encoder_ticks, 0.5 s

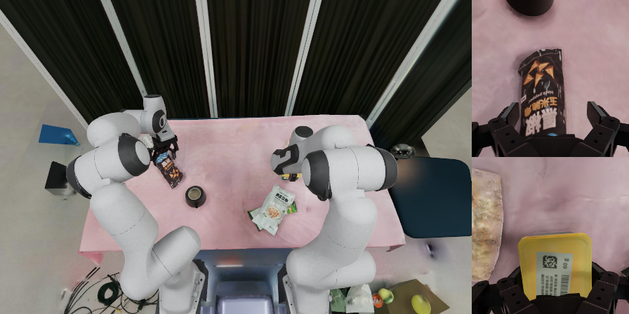R joints 3 17 1 -141 -1 158 50, 479 -217 32, 0 0 -100, -100 0 0, 64. L joints 42 32 -32 -110 21 111 93, 495 385 79, -42 -2 -91, -60 75 26, 85. Camera -148 16 1190, 52 2 -85, 3 -100 -1
2081,2247,2058,445,2040,3848,2613,64,2530,2411,1687,800,2287,3306,3102,85

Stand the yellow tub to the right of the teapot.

2079,2188,2060,441,2043,3794,2612,50,2530,2413,1687,800,2286,3307,3101,85
